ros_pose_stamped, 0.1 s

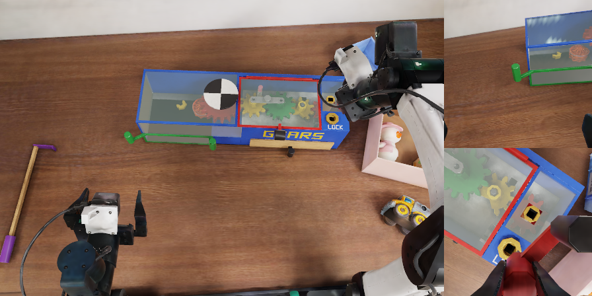R 398 -246 197, 37 14 -92, 44 -89 5, 20. L 225 241 170, 96 -3 -29, -7 -99 -13, 99. Camera 28 23 885, 37 -1 -93, -5 -100 -1
right_pose: {position: {x: 0.3978, y: -0.2465, z: 0.1967}, orientation: {x: -0.952, y: -0.228, z: -0.202, w: 0.025}}
right_gripper: {position: 0.0196}
left_pose: {position: {x: 0.2249, y: 0.2409, z: 0.1703}, orientation: {x: -0.801, y: 0.064, z: -0.595, w: 0.031}}
left_gripper: {position: 0.0991}

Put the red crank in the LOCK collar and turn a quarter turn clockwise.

right_pose: {position: {x: 0.3918, y: -0.2424, z: 0.1908}, orientation: {x: -0.930, y: -0.302, z: -0.204, w: 0.053}}
right_gripper: {position: 0.0063}
left_pose: {position: {x: 0.2249, y: 0.2409, z: 0.1705}, orientation: {x: -0.801, y: 0.064, z: -0.595, w: 0.031}}
